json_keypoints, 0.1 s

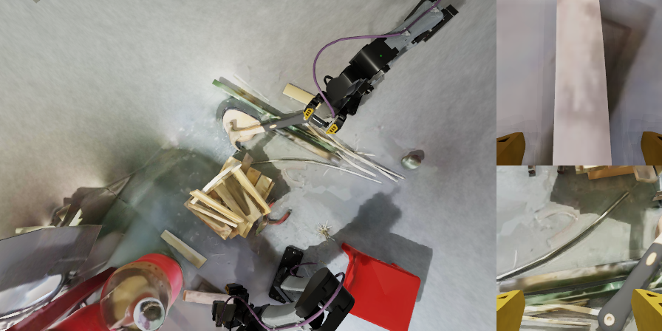R 124 -118 223, 14 56 -81, 97 -24 0, 71. L 174 572 21, 63 17 -76, 27 -96 1, 77. Camera 233 219 1007, 6 -15 -99, -92 -39 0
{"right": {"points": [107.8, -185.6, 320.7, 80.3, -107.0, 223.2, 168.4, -128.9, 222.9]}, "left": {"points": [98.2, 551.6, 111.9, 186.9, 524.8, 21.5, 161.0, 618.4, 20.5]}}

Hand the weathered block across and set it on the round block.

{"right": {"points": [108.0, -185.6, 320.8, 80.3, -107.0, 223.1, 168.8, -129.0, 222.9]}, "left": {"points": [101.0, 555.1, 103.4, 189.4, 525.8, 13.3, 163.3, 620.3, 10.3]}}
